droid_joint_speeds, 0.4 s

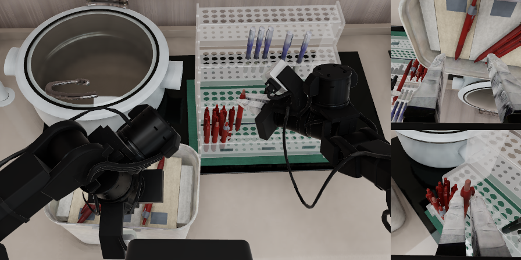R joints 17 108 -77 -11 32 -17, 459 -102 202, 56 74 -37, 80 -60 0, 9. L joints -51 112 -126 83 9 132, 260 75 219, 24 -15 -96, 3 99 -15, 45. Camera -1 -4 854, 52 -1 -86, 0 -100 2

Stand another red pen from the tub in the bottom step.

[0.00, 0.00, 0.00, 0.00, 0.00, 0.00, 1.00, -0.08, -0.04, 0.13, -0.04, 0.13, 0.32, 0.55]
